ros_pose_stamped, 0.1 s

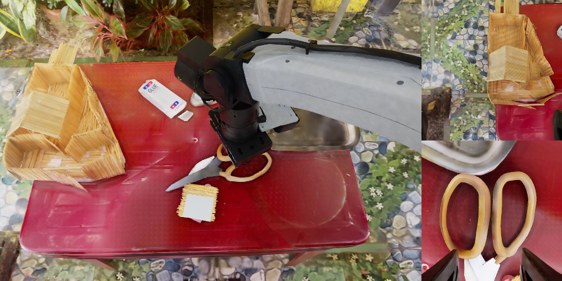R 279 -58 66, 4 -10 -99, -91 -42 0, 49. L 277 360 318, 47 1 -88, 1 -100 -1, 98. Camera 45 1 568, 45 -1 -89, -2 -100 0
right_pose: {position: {x: 0.2787, y: -0.0580, z: 0.0665}, orientation: {x: 0.842, y: -0.537, z: 0.043, w: 0.030}}
right_gripper: {position: 0.0492}
left_pose: {position: {x: 0.2765, y: 0.3602, z: 0.3181}, orientation: {x: -0.970, y: -0.004, z: -0.241, w: 0.006}}
left_gripper: {position: 0.0982}

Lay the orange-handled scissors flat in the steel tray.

right_pose: {position: {x: 0.2810, y: -0.0596, z: 0.0301}, orientation: {x: 0.842, y: -0.536, z: 0.046, w: 0.029}}
right_gripper: {position: 0.0483}
